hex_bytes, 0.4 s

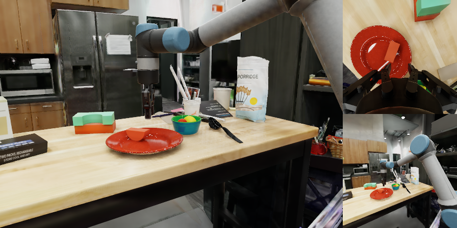R -82 194 864, -1 100 0, 6 0 100, 51. Camera 292, 0 23 97, 100 1 0

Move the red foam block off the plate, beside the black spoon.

8D77248638127FDA4A669
